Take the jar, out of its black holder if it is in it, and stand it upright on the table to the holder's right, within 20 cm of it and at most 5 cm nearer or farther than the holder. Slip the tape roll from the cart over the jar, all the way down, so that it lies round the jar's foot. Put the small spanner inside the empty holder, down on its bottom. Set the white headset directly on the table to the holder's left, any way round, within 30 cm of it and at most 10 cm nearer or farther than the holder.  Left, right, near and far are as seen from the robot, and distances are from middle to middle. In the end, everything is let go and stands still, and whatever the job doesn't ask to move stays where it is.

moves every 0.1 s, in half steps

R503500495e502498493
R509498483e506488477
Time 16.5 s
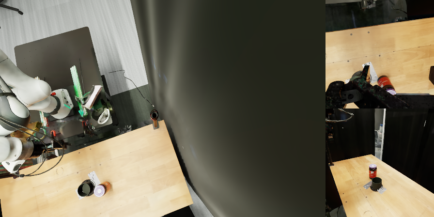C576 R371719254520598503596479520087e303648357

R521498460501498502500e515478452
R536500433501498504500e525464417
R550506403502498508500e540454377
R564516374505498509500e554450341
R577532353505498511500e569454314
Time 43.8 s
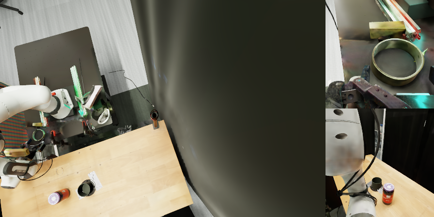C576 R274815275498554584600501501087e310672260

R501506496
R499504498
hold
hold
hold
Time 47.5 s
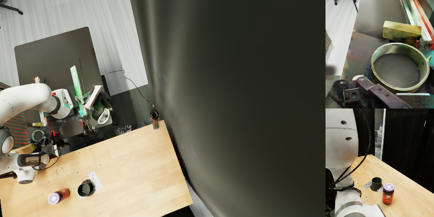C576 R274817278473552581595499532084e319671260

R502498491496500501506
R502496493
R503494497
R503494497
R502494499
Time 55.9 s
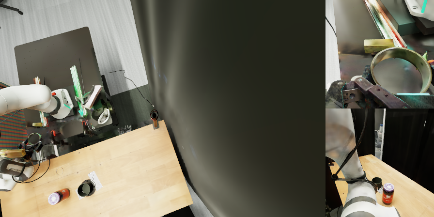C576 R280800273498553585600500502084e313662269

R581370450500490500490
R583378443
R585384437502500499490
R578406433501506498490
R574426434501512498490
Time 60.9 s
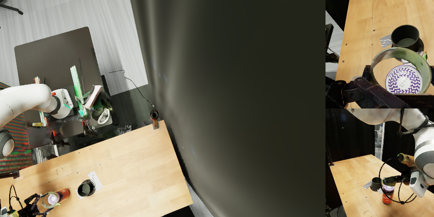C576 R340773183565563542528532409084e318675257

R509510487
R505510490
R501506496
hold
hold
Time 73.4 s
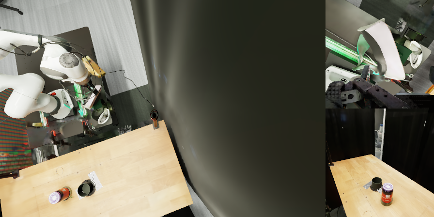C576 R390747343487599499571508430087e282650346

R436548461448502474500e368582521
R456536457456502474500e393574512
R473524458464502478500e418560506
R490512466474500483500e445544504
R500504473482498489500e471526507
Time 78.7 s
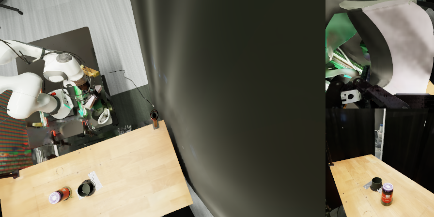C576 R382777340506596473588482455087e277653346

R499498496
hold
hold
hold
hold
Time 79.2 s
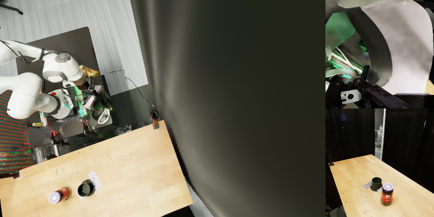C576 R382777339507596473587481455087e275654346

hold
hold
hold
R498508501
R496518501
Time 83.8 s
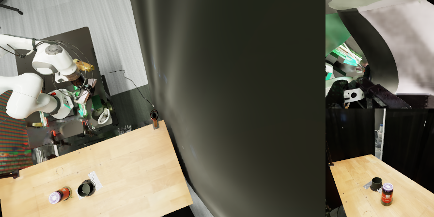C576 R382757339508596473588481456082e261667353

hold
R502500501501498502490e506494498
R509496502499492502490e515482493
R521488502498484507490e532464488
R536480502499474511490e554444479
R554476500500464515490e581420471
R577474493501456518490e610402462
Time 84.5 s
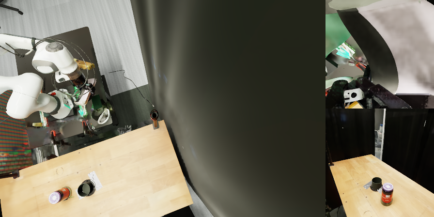C576 R386753337508595470593482468082e265663350

R599474481502450520490e638390452
R621480463503446524490e665386444
R640490439502444527490e689390434
R654504409500442527490e711400425
R664522379497440530490e725416415
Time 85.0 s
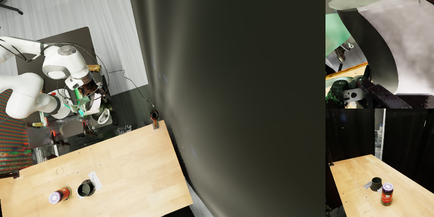C576 R406746323507594467600493501082e288647340

R665546349493440531490e734438404
R660570324490440535490e738464396
R648594300486440538490e737488393
R628616281484440543490e731514392
R606632269482438545490e721538393
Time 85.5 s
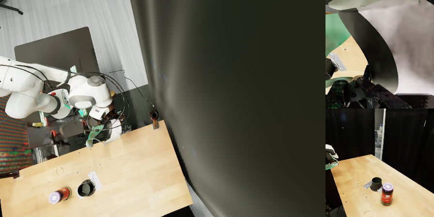C576 R428756282500590457593516533082e324641322

R582642266479438548490e703558399
R557646276478438551490e684574404
R536646288480440552490e665584410
R517640307483444553490e643590419
R505628329485446553490e623592429
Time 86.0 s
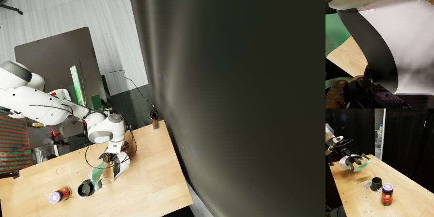C576 R430779234487579441567551553082e353652305

R500614356487450548490e602586442
R501596387492456542490e580576455
R505576421495462533490e561562467
R513556460499470523490e542544479
R523536493504478513490e524526491
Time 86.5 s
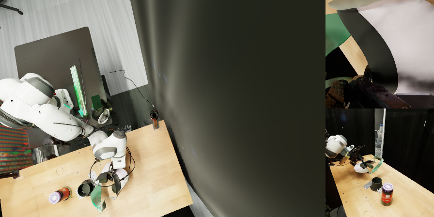C576 R424793210481570431542569559082e365664297

R527524515506484506490
R528516525507488502490
R525516528507490502490
R521518529507490502490
R519518530507490502490
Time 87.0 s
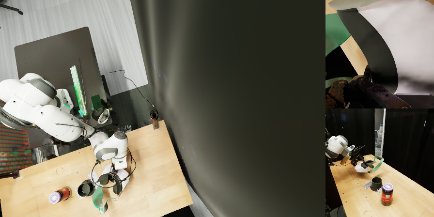C576 R426793210482570431539570560082e367665297

R517518528506492500490
R511512522504496501490
R504508513
R498502507
R496500501
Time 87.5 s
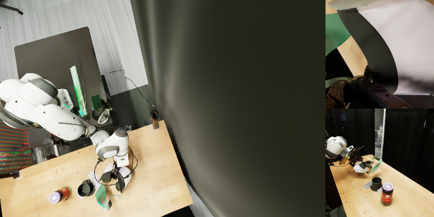C576 R428795213484571431537569563082e368666297

R496498499
R496498501
R496498499
R496498499
R496498499
R496498499
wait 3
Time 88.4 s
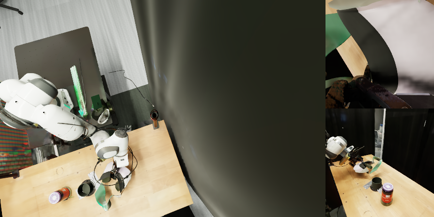C576 R428796213483571432537569563082e368666297

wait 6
R501512502
R501528502
R501540502
R504548499
R508548498
R511544495
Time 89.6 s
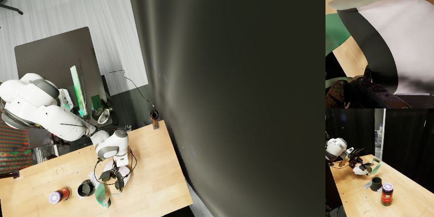C576 R426800214482572433536568564082e369667296

R514536492
R517530488496500495490
R519524486496500495490
R519520486496500495490
R519518486496500493514
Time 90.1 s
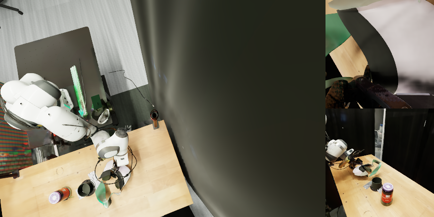C576 R425802215482572434536568564082e370669296

R519516486496500493505
R516516485494500495505
R515516487494500495500
R508522491
R503526497
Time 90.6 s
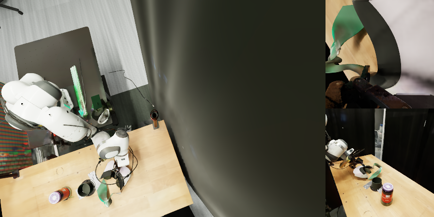C576 R427802213483571432537569563087e370669296

R501522498
R502512499
hold
R499496498
R498494499
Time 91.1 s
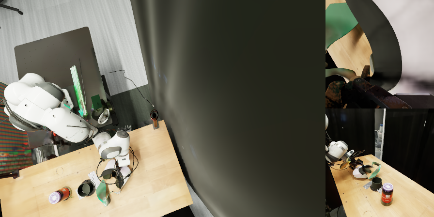C576 R428805213483571432537568563087e372671295

R501484510
R503474522
R512470538
R518464553
R519464563
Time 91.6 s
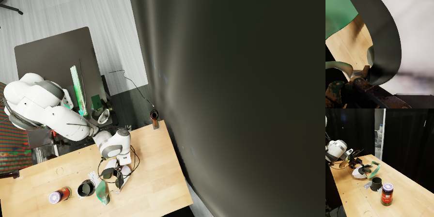C576 R432803215485571431537568563087e372671297

R517464570
R513452569
R508440567503504503500
R505410563503504503500
R500388561504504505500
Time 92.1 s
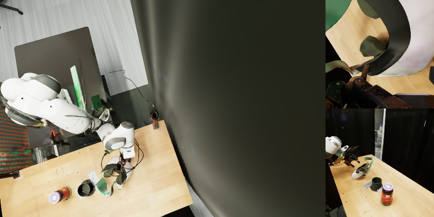C576 R438795224486570430539569562087e371667301

R490408549504502507500
R481438539506502506500
R474472531507502508500
R470492526507502508500
R474498525507502508500
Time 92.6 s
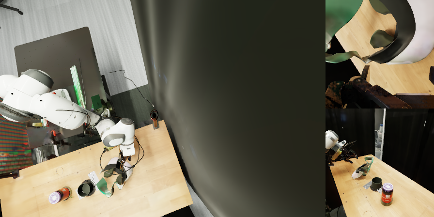C576 R439786227486570430539569561087e366662304

R476496524507500508500
R483492520504500507500
R490490514
R494492506
R496496501
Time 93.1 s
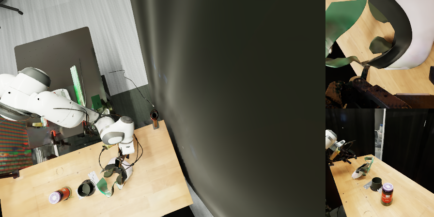C576 R437785230483571432537569563087e365660305

hold
R501504496
R503504497
R504504499
R504504499
R504504499
R496506501502502499500e501502498
R476516511509506503500e493498492
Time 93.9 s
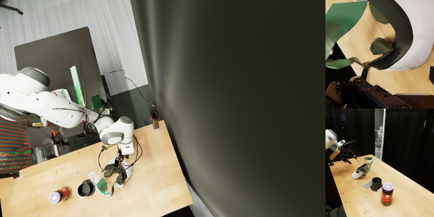C576 R436785230483572433537568563087e364660304

R448530528521510506500e481490485
R415540551535516512500e466482477
R386542572546518515500e451472475
R368536594555520517500e434462476
R356526613559520516500e423456481
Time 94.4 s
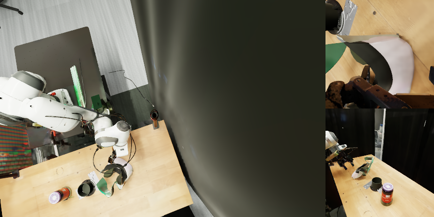C576 R419795242469585457540553575087e359658299

R352516631563520514500e415452490
R353506641564518512500e412450500
R358496645564518510500e413452510
R367490641559516507500e418454521
R379486631554516505500e425458529
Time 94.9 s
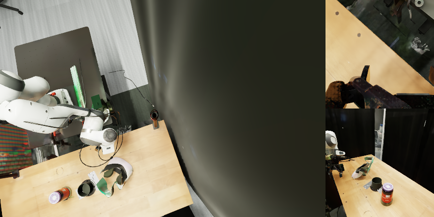C576 R395798269459591501547520586087e346651297

R393484616546514501500e435464534
R409484599537512499500e446468535
R426486575527510500500e458474534
R447488547516506499500e471482530
R468490524506504500500e482488522
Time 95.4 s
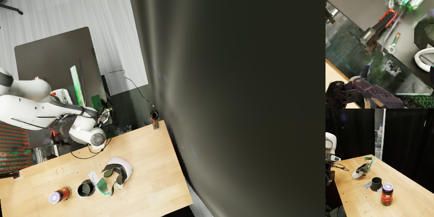C576 R381797286460588525553500585087e338647301

R483490507
R492492500
R495492497
R494494495
R494494495
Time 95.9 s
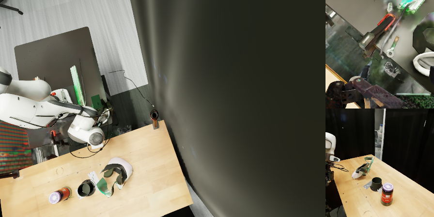C576 R380796287460588525553499585087e337646302

R496494495
R497496497
hold
hold
hold
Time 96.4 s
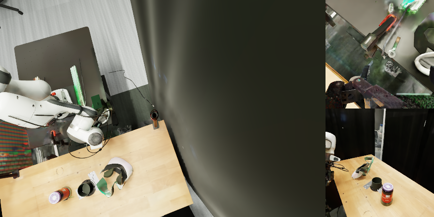C576 R379796286460588525554500584087e336646303

hold
hold
R493506511500510500460
R485510519500518500460
R473518529500532500460
R466526533498542501460
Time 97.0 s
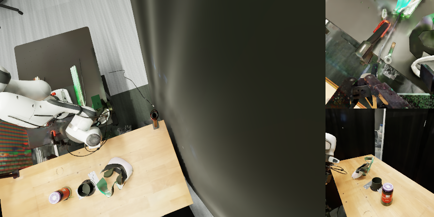C576 R377797290462587531561498579060e336646303

R463532536496548499460
R461534537494550500464
R464540532492546500474
R468544524492542500483
R479552513492528500493
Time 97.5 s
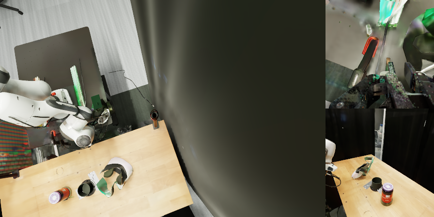C576 R370803298472587539579499561020e335645304

R489554503494518500500
R498552501496512501500
R503552497498508501500
R505550496
R505548496
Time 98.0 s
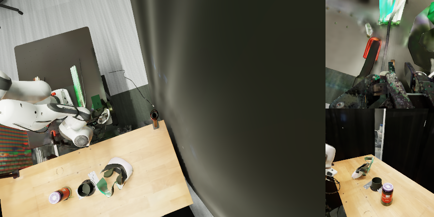C576 R368809298474588540583499556020e336647298

R508538498
R510534497
R511534495
R511534495
R511536495
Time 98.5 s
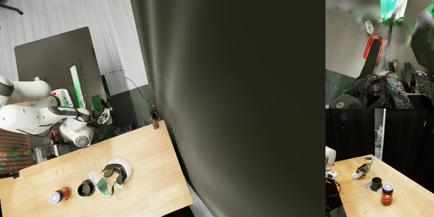C576 R367812298474588540583499556020e337649294

R511534497
R511528497
R513524496
R513520494
R511518495
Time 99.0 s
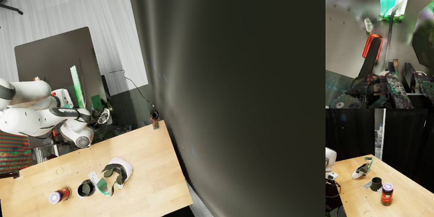C576 R368814298474588540583499556020e339651291

R511518495
R510516497
R506512500
R504506501
hold
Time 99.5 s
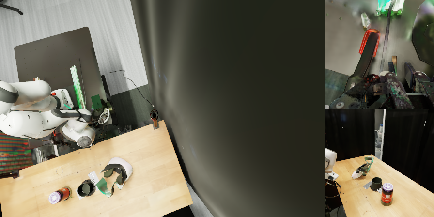C576 R369816298474588540583500555020e340653289

hold
R498496499
R498496499
R498496499
R495496497
R492498494
R492498494
R493498496
R493496498
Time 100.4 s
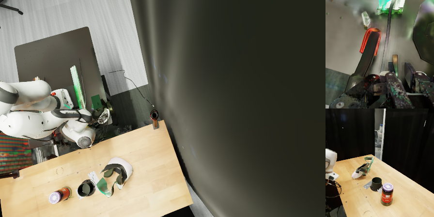C576 R369817297474588539584500555020e340653288

R496496499
R496496499
R496496499
R496496499
R496498499
R496498499
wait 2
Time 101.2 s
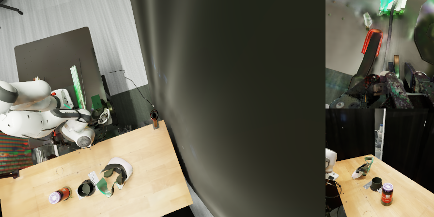C576 R368816297474588539584500555020e340652289

hold
hold
hold
hold
hold
hold
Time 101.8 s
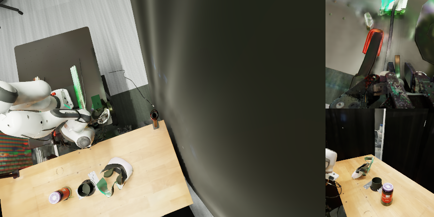C576 R368816297474588539583500555020e340652289

R502504501
R502506501
R502510501
R502512501
R502516501
R503518503
R503520503
R503522503
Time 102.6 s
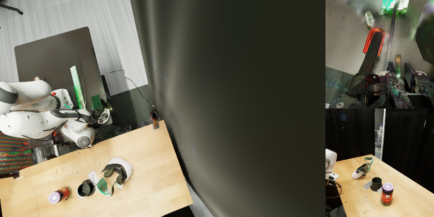C576 R368817297474588539583500556020e340653288

R503524503
R505524503
R503524503
R502526501
R500500500500500500500
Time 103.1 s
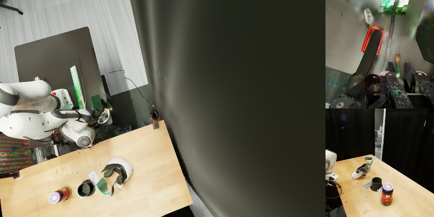C576 R368818297475589538582499557020e340654287

R500500500
hold
hold
R500500500500500500480
R500500500500500500480
R500500500500500500483
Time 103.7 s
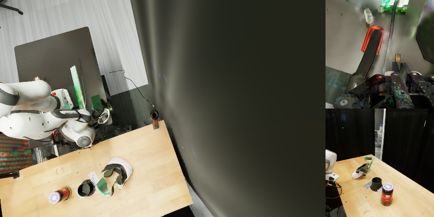C576 R368818297475589538582499557008e340653288

R500500500500500500492
R500500500500500500492
R500500500500500500492
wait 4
R502480501
R502460501
R506436498
R505420494
R503398482
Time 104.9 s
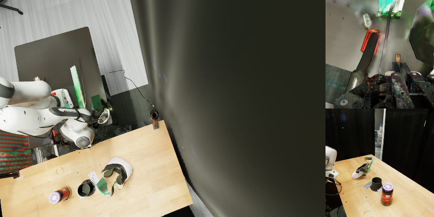C576 R370811296475588539582498557007e337649294

R503384474
R500408479
R500440485
R501470498
R500488506
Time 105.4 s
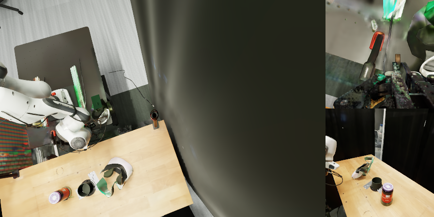C576 R370799292475590537582500558007e332643310

R499496511
R501498510
R502498506
R503498503
R504498501
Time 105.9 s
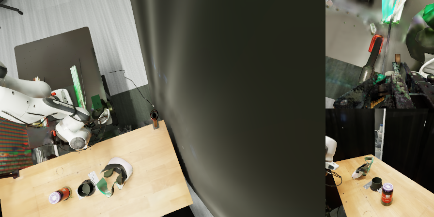C576 R370798294475589538582499557007e332643310

R504498499
R504498499
R504498499
R504498499
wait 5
R500484473498500499493
R500468446494498495493
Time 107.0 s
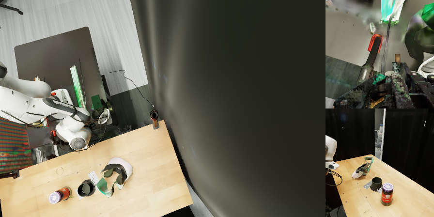C576 R370797293475589538582498557007e331643311

R501446408489496493493
R499428379487496491493
R494432376485494492493
R492442383485494492493
R491454396486494494493
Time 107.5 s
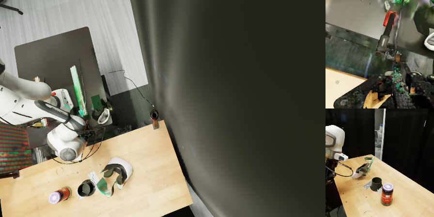C576 R372786273481593532581497558007e328642316

R492470425491494497493
R492478425491494498493
R494482418491494497493
R494482406488494495493
R495488422491496497493
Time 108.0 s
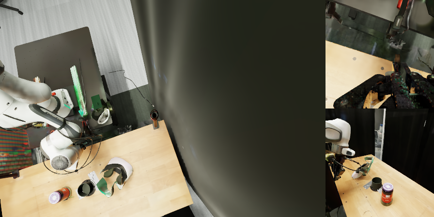C576 R371780259484596525580498560007e326641315

R498496417493496496493
R500502412493494496493
R503506399490494495493
R504512415492496494493
R506516410492496494493
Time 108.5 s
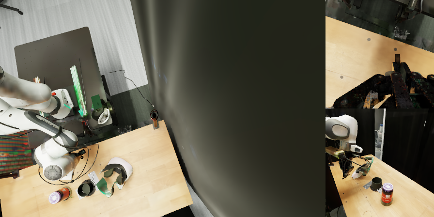C576 R371777245487597520579498561007e326642311

R506520404489494493493
R507520393487494491493
R506520410489494493493
R506520408492494494493
R508520403489494493493
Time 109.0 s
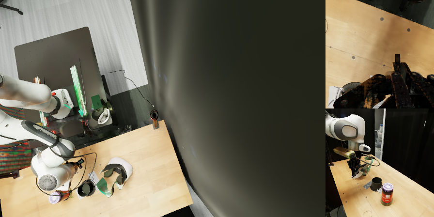C576 R371777230491599514578498562007e326644303

R509520393488494493493
R508522410490494495492
R508522408490494495492
R508522402489494493492
R509522391487494491492
